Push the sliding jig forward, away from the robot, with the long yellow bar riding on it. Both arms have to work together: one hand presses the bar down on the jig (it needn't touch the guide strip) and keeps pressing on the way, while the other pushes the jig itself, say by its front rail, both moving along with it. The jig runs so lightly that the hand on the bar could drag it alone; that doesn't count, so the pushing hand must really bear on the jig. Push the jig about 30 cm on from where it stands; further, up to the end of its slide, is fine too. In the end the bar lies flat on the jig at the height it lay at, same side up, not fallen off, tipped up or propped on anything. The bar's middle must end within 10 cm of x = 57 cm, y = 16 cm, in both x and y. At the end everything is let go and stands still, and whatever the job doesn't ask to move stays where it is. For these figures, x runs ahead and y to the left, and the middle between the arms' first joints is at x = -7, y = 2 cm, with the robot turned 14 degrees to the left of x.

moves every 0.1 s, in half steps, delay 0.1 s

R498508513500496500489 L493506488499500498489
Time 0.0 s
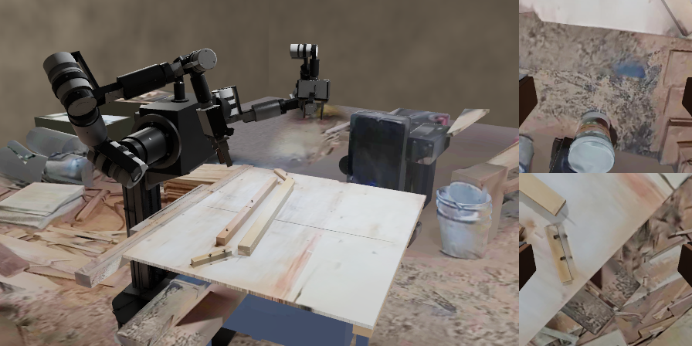C520 R474617590529595490532480407074e386559548 L559633797501600498406501533074e558627843

R497516527499494503489 L489512474499500498489
R494532549498488505485 L478522451499502498485e501486502
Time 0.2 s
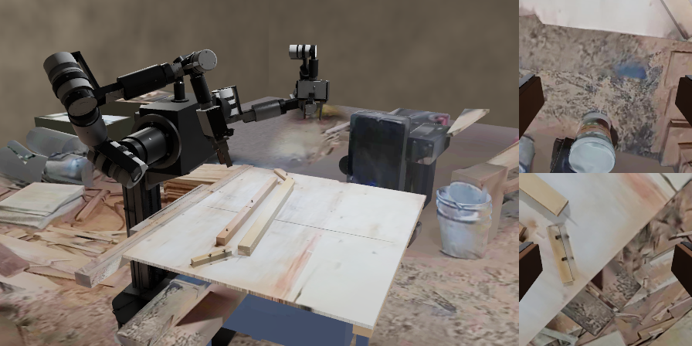C520 R473619593529595490534480408065e388558548 L558634794502600498406502533064e558627843

R492548571496482506488 L466530429498504494488e502482495
R489558581496478506485 L461536423499502492485
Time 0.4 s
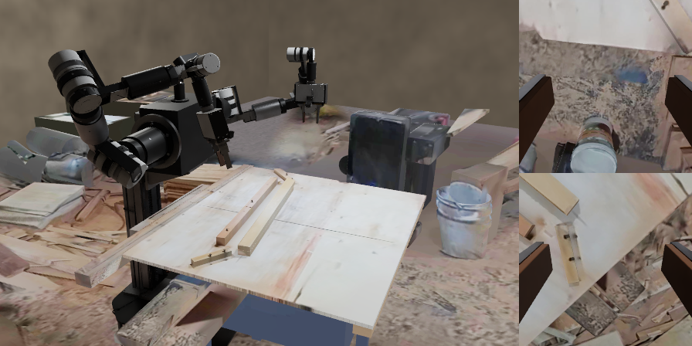C520 R473624601528596491541480411054e391557550 L554637786503600497406504534054e558626841

R489566587496476506488 L457544411500502494488
R489570587494476506485 L457548409498504494485
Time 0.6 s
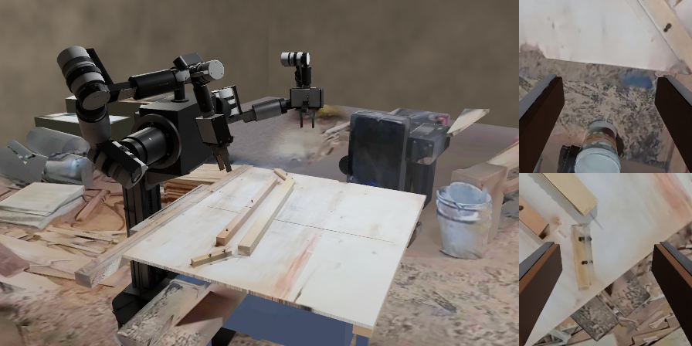C520 R472631610527596492549479416044e397555553 L550642776506600496407507535043e559627835

R489572587494474506488 L457550409497504492488
R488576585495474508485 L457552411499504492485
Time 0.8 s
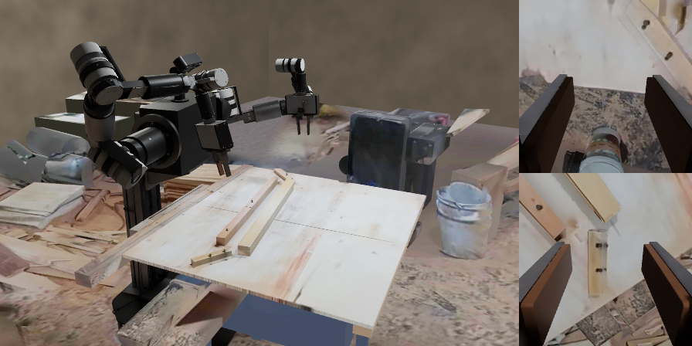C520 R471639620525596493558479421033e405553558 L545647766509599495407510536033e559629828

R487580581493476509488 L457554411497504492488
R490582578494476506485e583484570 L458558413497504492485
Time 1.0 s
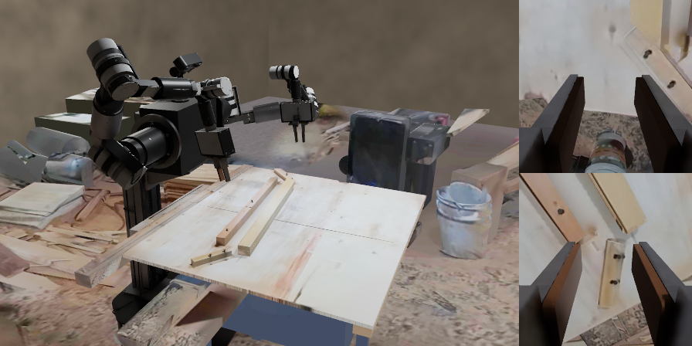C520 R469648629523597493566479428023e414551564 L540653756512599494408514537022e559631820

R489584576495476508488e584490574 L457560416500504494488
R488586568495476508485 L457564418498504494485
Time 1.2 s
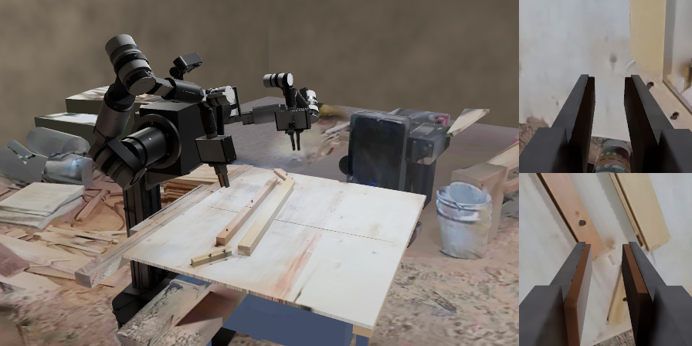C520 R469657638521597493573480435013e424550572 L536660746515599493409516538012e557634812

R490590567494474506487 L461568421497504492488
R490590561494476506500 L463570428500502494500
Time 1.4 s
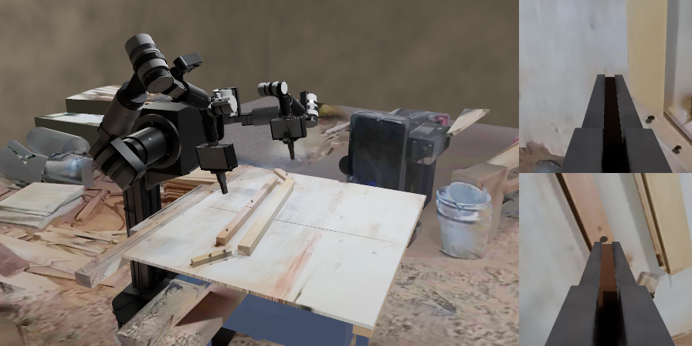C520 R468667646520598493579480443000e434551580 L532667737518598491410519539000e556637804

R490588555495478508500 L465570434498502494500
R492576541496482506500 L472562446498504494500e475554449
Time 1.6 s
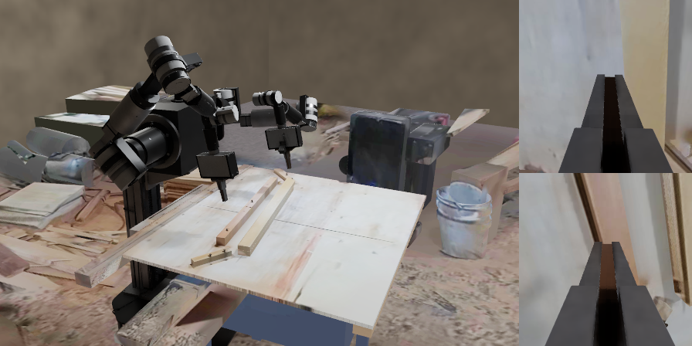C520 R467676652518598493585481450000e444554589 L528675730520598490411522540000e553642798

R493566532498484505500 L478554457e473558454
R495546521498488505500 L483540470499502498500
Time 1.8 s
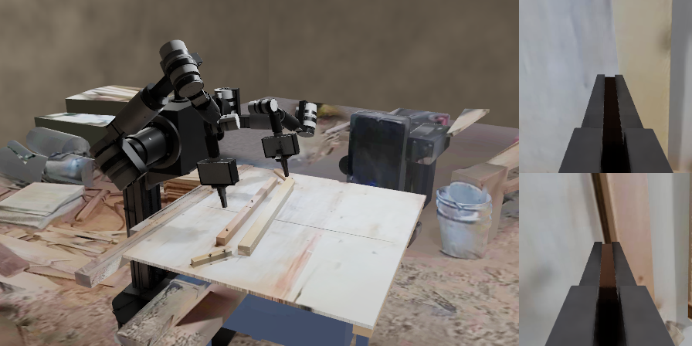C520 R466684656517598493588482455000e450558594 L526681725521597490412523540000e551647794

R496530512499494503500e517504536 L490526484
R498514507e503494525 L495512493
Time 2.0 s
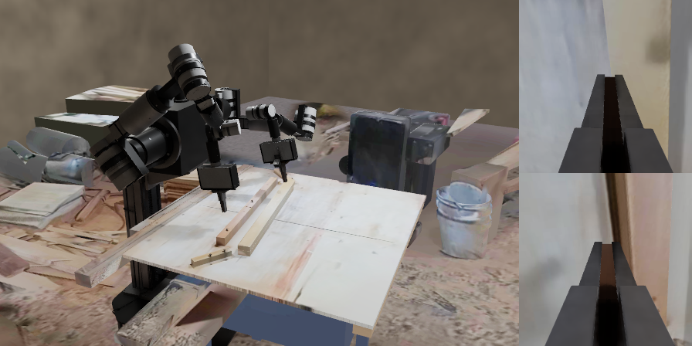C520 R466687657516599493589483458000e452559598 L525684723522597490412524541000e550649792

Le493516492
Le494514494
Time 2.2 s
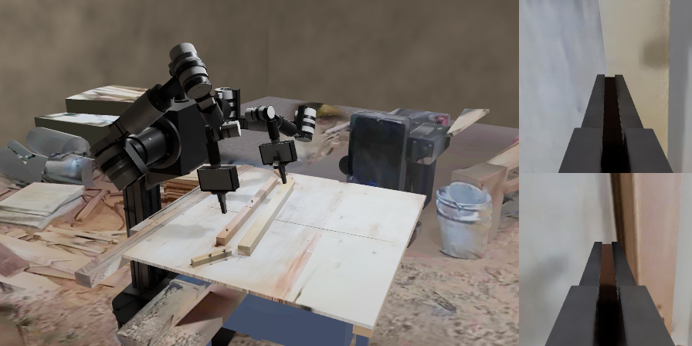C520 R466687657516599493589483458000e453558599 L525684723522597490412525541000e549650791

L497502499
hold
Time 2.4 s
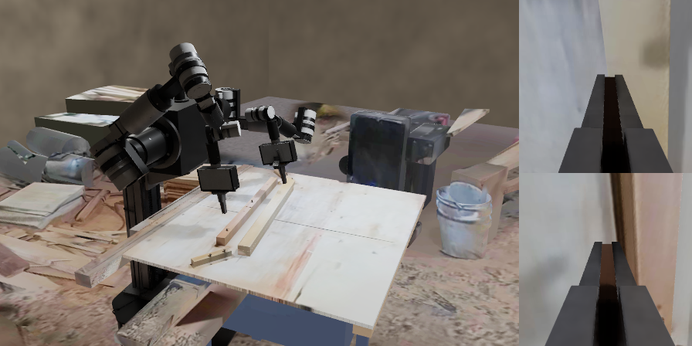C520 R466687657516599493589483458000e453558599 L525684723522597490412524541000e549651791

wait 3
R504512499 L496508501
R507522495 L494516502
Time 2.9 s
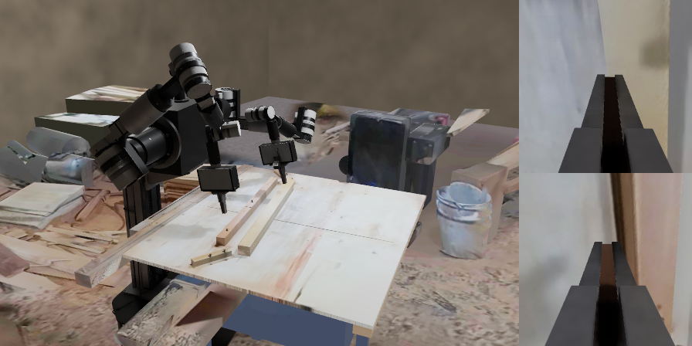C520 R467688657516599493589483458000e453559599 L524685723522597490412524541000e549652791

R509530495498500501500 L496524501
R509536497 L498528501e483546495
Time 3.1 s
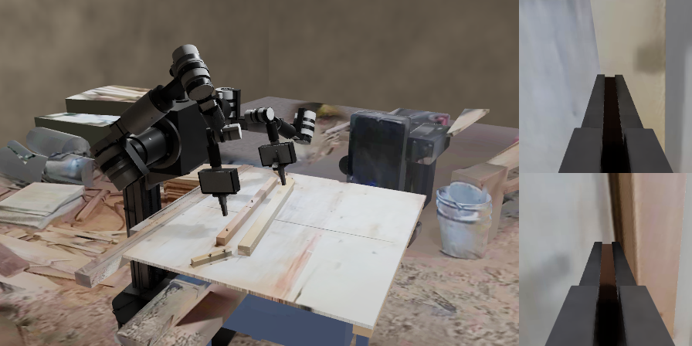C520 R468692656516598492589483458000e455561600 L524687723522597490412524541000e548655791

R507532495 L500524500e481552494
R507528495 L497524499
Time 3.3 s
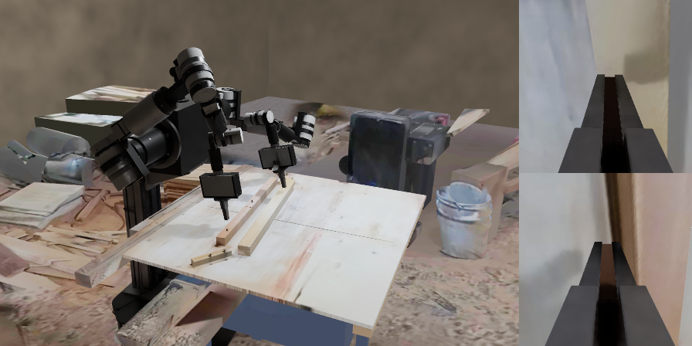C520 R468695656515598492589483458000e457563602 L524690723522597490412524541000e547659791

R506520498 L500516500
R502512499 L500510500
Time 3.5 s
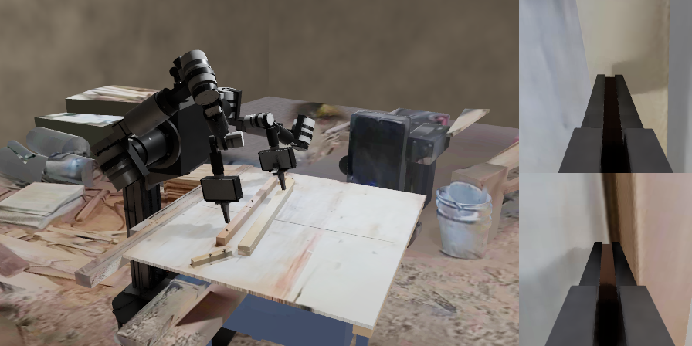C520 R469698656515599492589483458000e459564602 L524692723522597490412524541000e546661791

R500506500 L500504500e487522494
Le489520493
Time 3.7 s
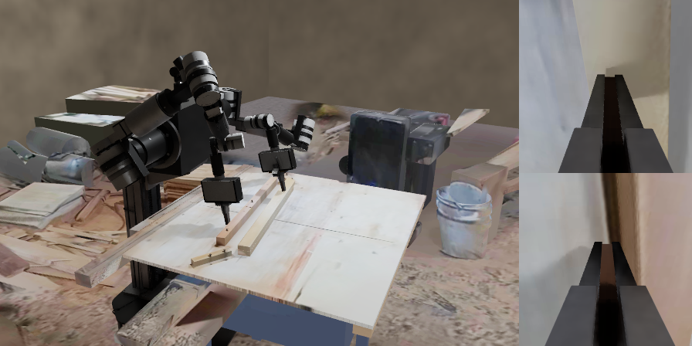C520 R469698656515599492589483458000e459565602 L524692723522597490412525541000e545662791

hold
hold
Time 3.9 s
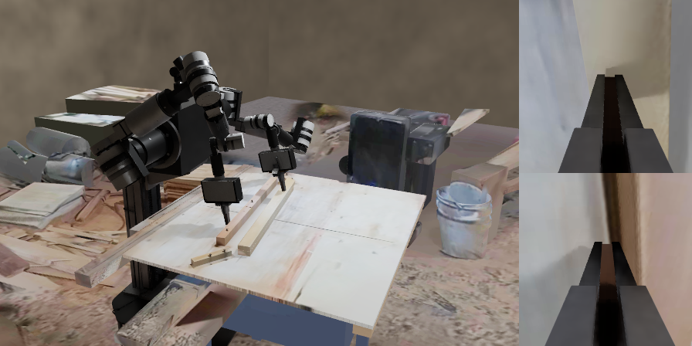C520 R469698656515599492589483458000e459565602 L524692723522597490412524541000e544664791

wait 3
R500498500
R502498499
L500502500
Le487522492
L500502500e484526491
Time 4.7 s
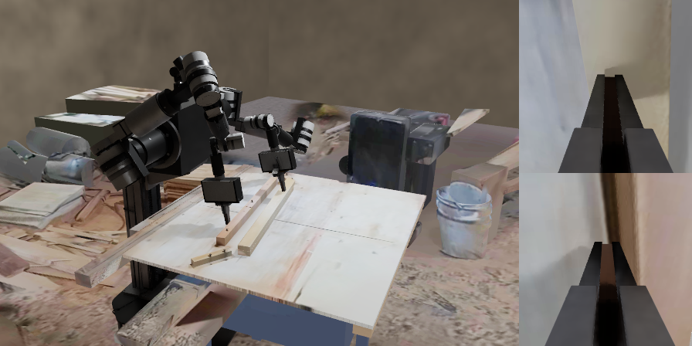C520 R469698656515599492589483458000e459565602 L524692723522597490412525541000e544665790

R501498497 L497504499
L500502500
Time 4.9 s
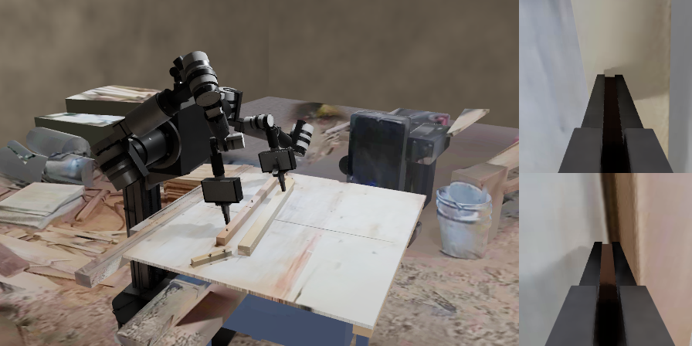C520 R469698656515599492589483458000e459565602 L524693723522597490412524541000e543666790

L501502502
R502500499 L501504502e485524493
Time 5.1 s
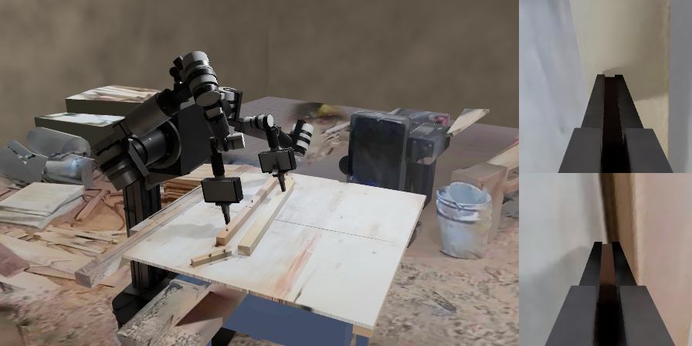C520 R469698656515599492589483458000e459565602 L524693723522597490412524541000e542667790

Le484526491
L497504499
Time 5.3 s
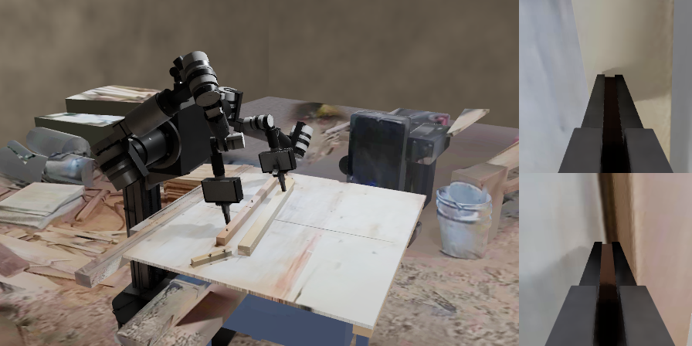C520 R470698656515599492589483458000e459565602 L524693723522597490412524541000e541669789

hold
R504500499 L502504499
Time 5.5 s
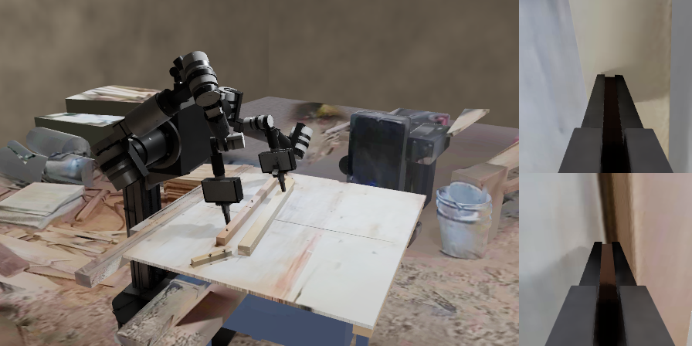C520 R470698656515599492589483458000e459565602 L524693723522597490412524541000e541669789

R508500497 L502504499
R511500496 L508502497e490514495
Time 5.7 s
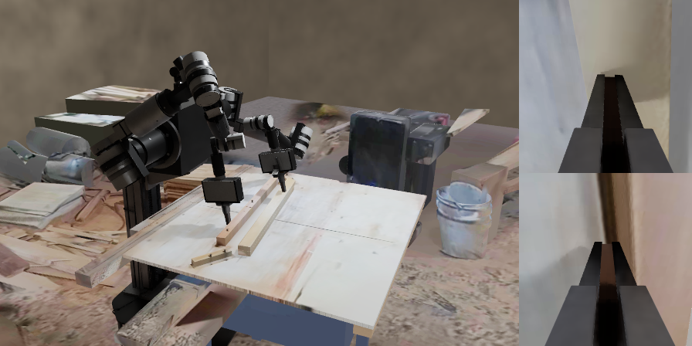C520 R470698655515599492589483458000e459565601 L524693723522597489412525541000e541670789

R516500492 L513502495e490514495
R520500491 L516504492
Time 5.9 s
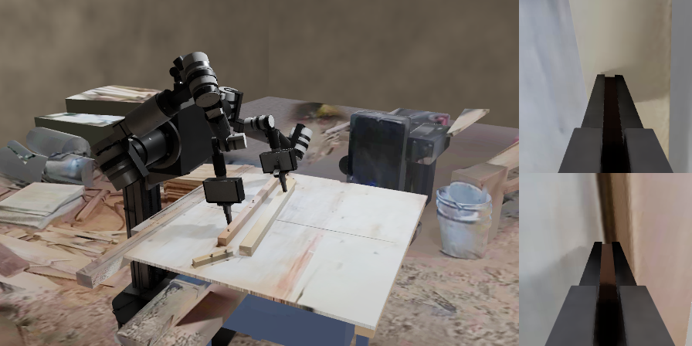C520 R472698655515599492589483459000e459565600 L526693722522597489412525541000e540670789

R524500489 L520502491
R526500489 L522502490
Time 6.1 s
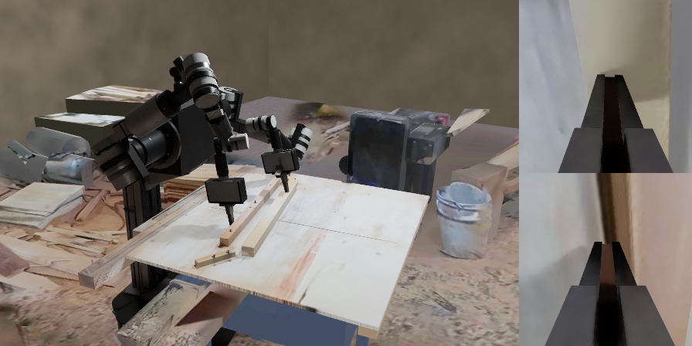C520 R474698654515599492589483459000e459566598 L528693721522597489412525541000e541670789

R526500489 L522502490
R527500486 L522502490
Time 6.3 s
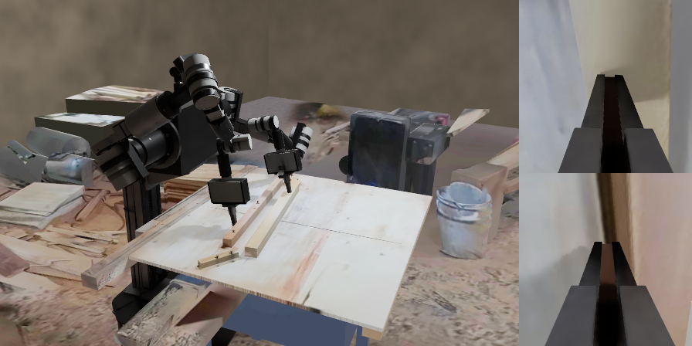C520 R477698652515599492589483459000e459567597 L531693720522597489412525541000e542669790

R527500486 L522502490
R526500489 L523502492e494506496
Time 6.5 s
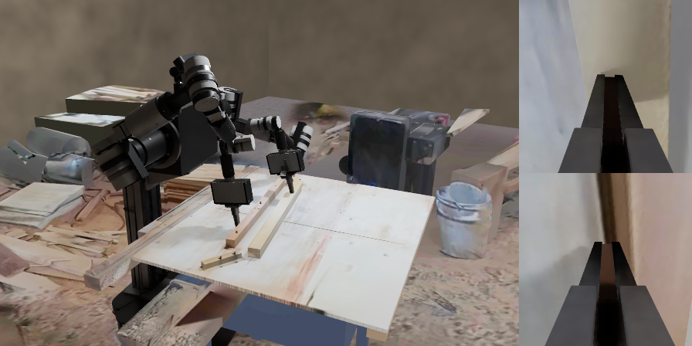C520 R480698651515599493589483459000e459568595 L533693718522597489412525541000e542668790

R526500489 L523502492e494508496
R516502492 L512504493
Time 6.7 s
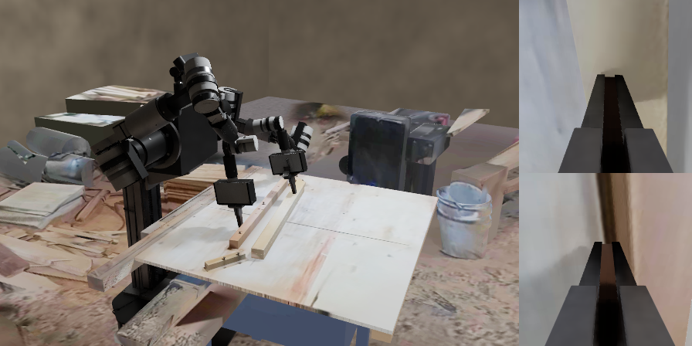C520 R483698650515599492589483459000e459569593 L536693717522597489412524541000e542668790

R516502492 L513502495
R524500489 L520502491
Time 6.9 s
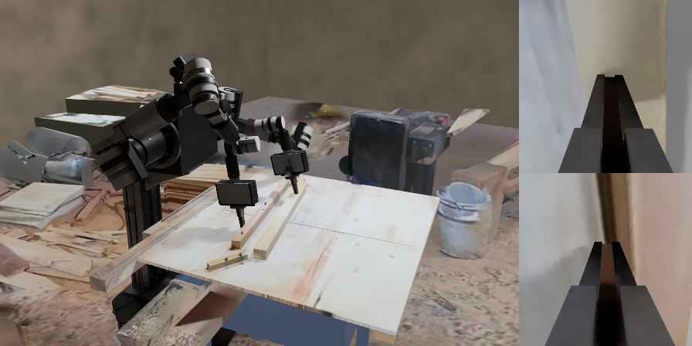C520 R484698649515599492589483459000e459569592 L537693717522597489412524541000e542668790

R525500487 L522502490
R525500487 L523502492
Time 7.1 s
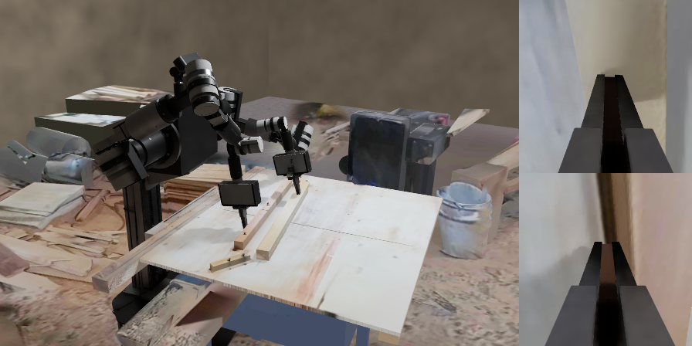C520 R487698648515599493589483459000e460570591 L540693715522597489412524541000e543667790

R526500489 L523502492
R526502489 L522502490e495506493
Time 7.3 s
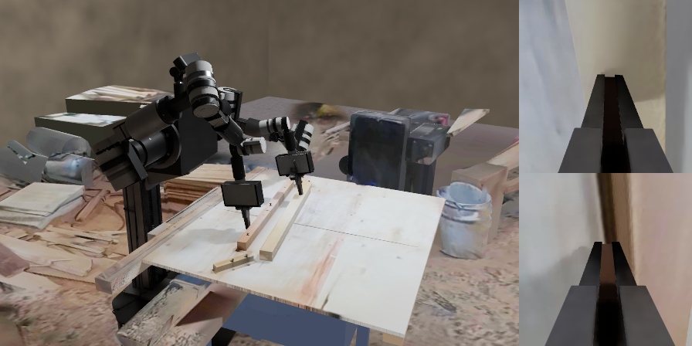C520 R489698646515599492589483459000e460571590 L543693714522597489412524541000e543666790

R525502487 L522504490e493508492
R525500487 L522506490
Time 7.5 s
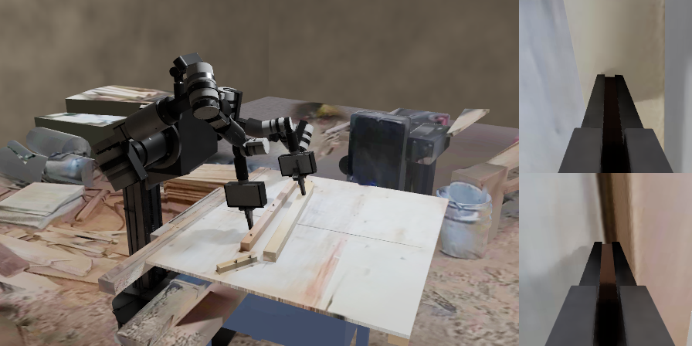C520 R492698645515599492589483458000e460572588 L545693713522597489412525541000e543666789

R516500492 L513504495
R516502492 L513502495
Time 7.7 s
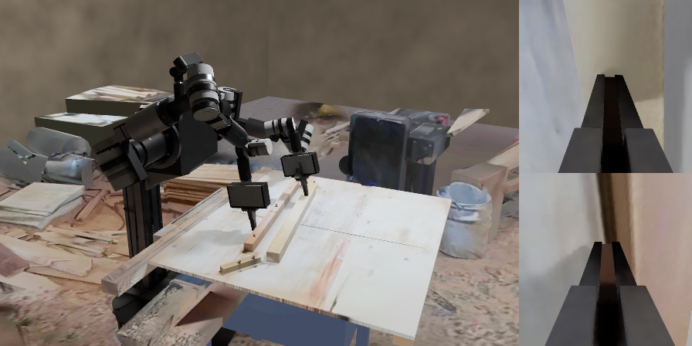C520 R494698644515599492589483458000e460573587 L547693712522597489412525540000e543665789

R522502490 L520504491
R526500489 L522504490
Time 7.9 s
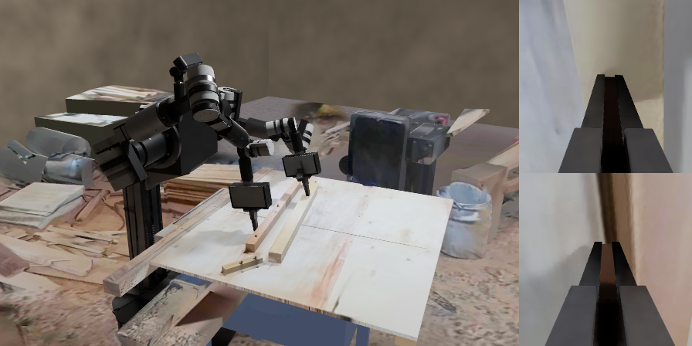C520 R497698643515599492589483458000e460574587 L550693711522597489412525541000e543664789

R526498489 L521502493e492506490
R526500489 L520502491e491508488
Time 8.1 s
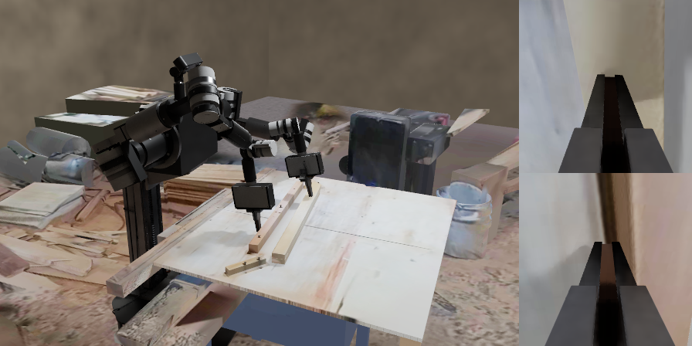C520 R499698642515599492589483458000e460575586 L552693710522597489412525541000e543664788

R526500489 L519504489
R526500489 L522504490
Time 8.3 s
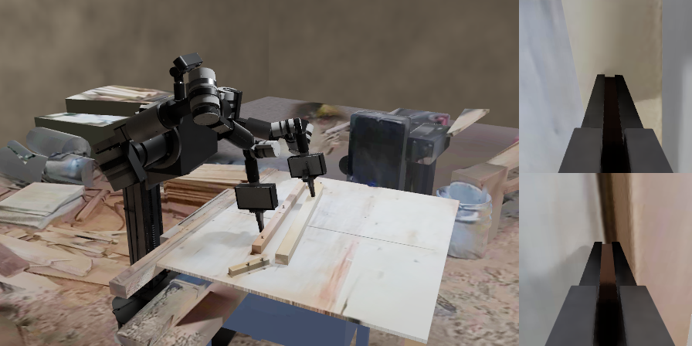C520 R502698641515599492589483458000e461576585 L555693709522597489412525541000e543664787

R525500487 L523504492
R516502492 L513504495
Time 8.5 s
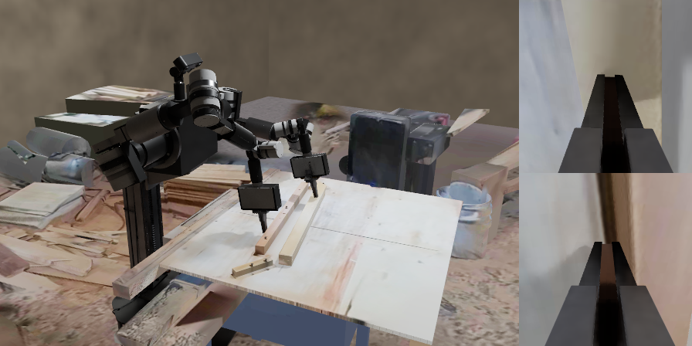C520 R505698639515599492589483459000e461577584 L557693707522597489412525540000e543663787

R516502492 L513504495
R524500489 L518504491e491506488
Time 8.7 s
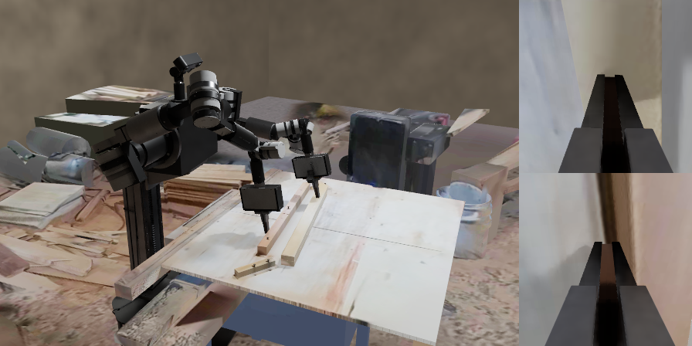C520 R506698639515599492589483458000e461577583 L559693707522597489412525540000e543662786

R526498489 L520504491e490506484
R525500487 L520504491
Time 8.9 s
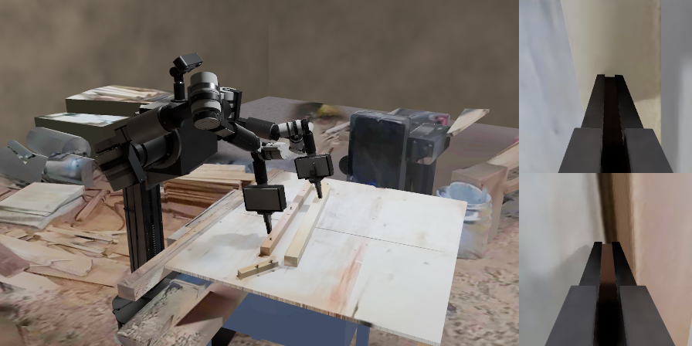C520 R509698637515599492589483458000e461578583 L562693706522597489412525541000e543662785

R526500489 L520504491
R526500489 L520504491
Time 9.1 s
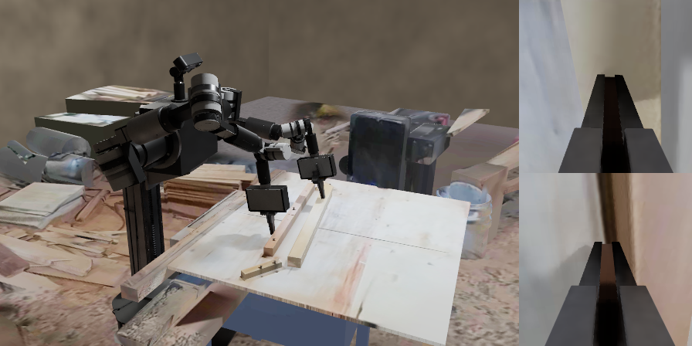C520 R512698636515599492589483458000e462579582 L564693704522597489412525540000e543661785

R525500487 L520504491
R525500487 L520504491
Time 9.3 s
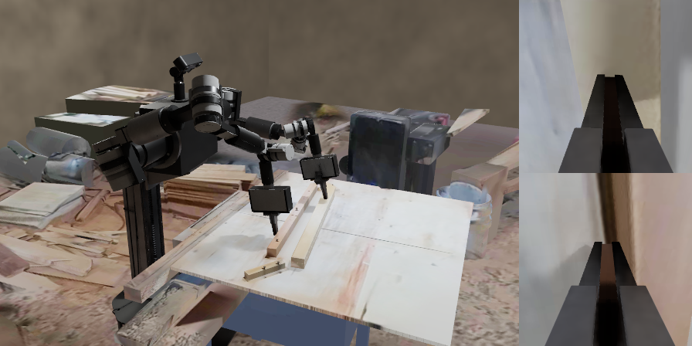C520 R514698635515599492589483459000e462581582 L567693703522597489412525540000e543660784

R516502492 L511504496e491508486
R516502492 L511504496e489508487
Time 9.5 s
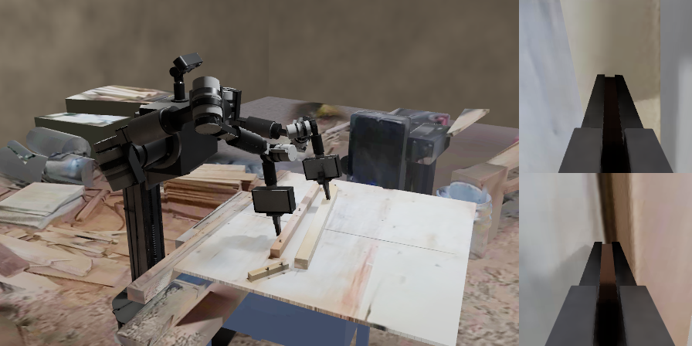C520 R516698634515599492589483458000e462581581 L568693702522597489412525541000e542660783

R524500489 L518506491
R526500489 L522504490
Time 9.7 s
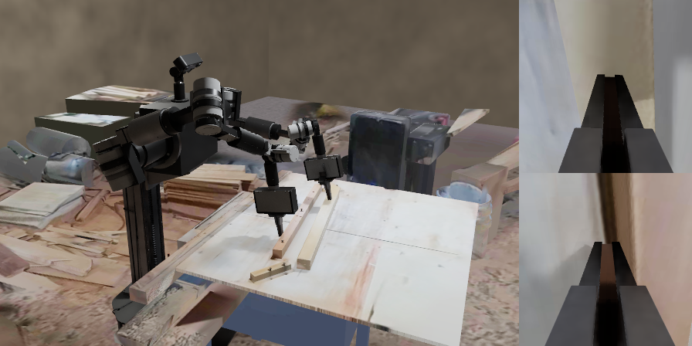C520 R519698632515599492589483458000e463582581 L571693701522597489412525541000e542659782

R524502489 L520504491
R524500489 L520504491
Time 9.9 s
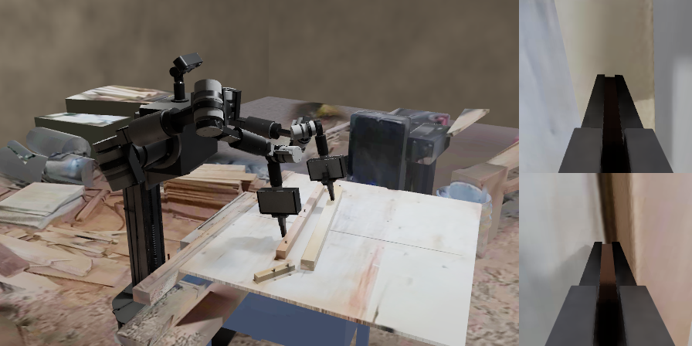C520 R522699631515599492589483458000e463584581 L573693700522597489412525540000e542658781

R524498489 L520504491
R526500489 L520504491
